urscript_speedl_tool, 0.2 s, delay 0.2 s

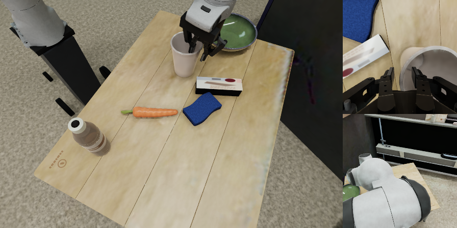R 86 433 438, -10 99 6, -84 -12 53, 32. Camera 542, 0 89 45, 100 0 0

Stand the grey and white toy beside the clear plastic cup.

speedl(in_tool([0.000, 0.000, -0.002, 0.00, 0.00, 0.00]), a=5)
rq_move(160)
